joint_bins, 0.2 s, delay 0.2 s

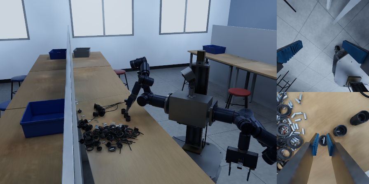R joints 89 70 112 119 137 -74 -68, 281 -460 89, 14 -35 -92, -96 -28 -4, 18. L joints -151 -50 138 -118 -72 118 -64, 469 436 -39, 11 2 -99, 2 -100 -2, 92. Torso joints 227. Base. Head -58 32. Camera 1687 479 871, -81 -48 -34, -51 86 0

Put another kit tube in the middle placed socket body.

128 125 125 127 124 129 123 51 128 128 128 128 128 128 128 254 128 128 128 128 128 128
